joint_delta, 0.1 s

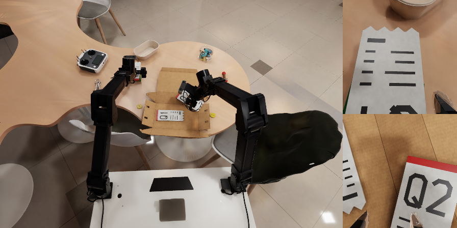R joints 16 113 84 -33 -21 -43, 438 -110 73, 27 47 -84, 90 -44 4, 39. L joints -12 144 124 -15 -7 -6, 674 200 63, 78 -2 -63, -2 -100 1, 87. Camera -145 12 875, 53 -3 -85, -5 -100 1

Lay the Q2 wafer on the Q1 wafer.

R496467427615533522541 L500500499502500500501
